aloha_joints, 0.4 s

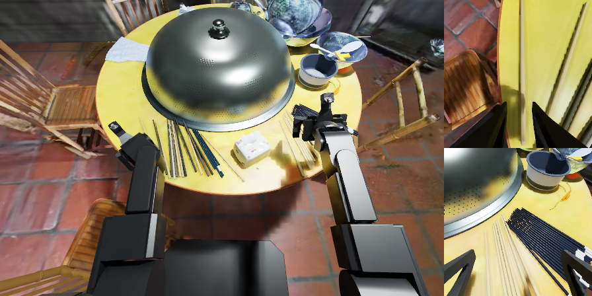R joints -7 9 1 -86 -1 -1 36, 614 -268 119, 84 -9 -53, -1 -99 14, 99. L joints 8 4 4 81 -4 45 -59, 516 300 39, 32 38 -87, 75 -66 -1, 29. Torso joints 20. Base. Camera 220 24 626, 49 0 -87, 1 -100 1
[0.143, 0.063, 0.074, 1.415, -0.065, 0.789, -1.031, 0.29, -0.117, 0.153, 0.017, -1.504, -0.011, -0.011, 0.620, 0.99, 0.020, 0.000, 0.000, 0.000]

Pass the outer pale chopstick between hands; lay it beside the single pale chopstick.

[0.148, 0.061, 0.068, 1.413, -0.061, 0.789, -1.031, 0.29, -0.117, 0.153, 0.017, -1.504, -0.011, -0.011, 0.620, 0.99, 0.020, 0.000, 0.000, 0.000]
